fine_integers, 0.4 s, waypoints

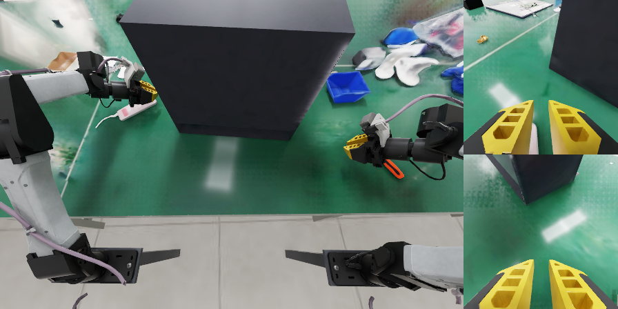R 319 -352 77, 43 59 -68, 77 -63 -6, 17. L 552 294 61, 40 -78 -48, -86 -50 8, 17. Camera 53 -1 563, 44 1 -90, 1 -100 -1
31944,-35191,7733,-23356,-10678,-9775,1710,55219,29412,6096,20191,-11009,11311,1739

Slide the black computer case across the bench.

33629,-26691,7900,-18761,-10419,-13282,1603,41326,25913,8303,17978,-10704,13415,1595
